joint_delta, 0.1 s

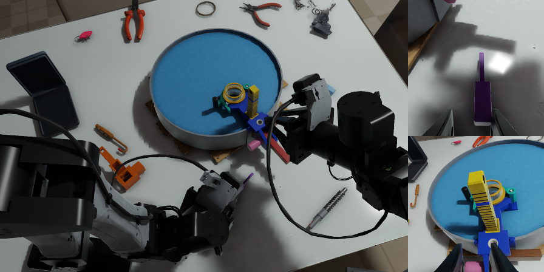R joints 37 72 25 22 -15 10, 263 -45 147, 54 74 -41, 71 -66 -25, 23. L joints -80 97 14 38 -39 -31, 154 34 15, 71 -44 -55, -53 -85 -1, 31. Camera -88 -1 737, 46 12 -88, 13 -99 -7

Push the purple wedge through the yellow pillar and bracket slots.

R500500500500500500499 L513507517506521520501
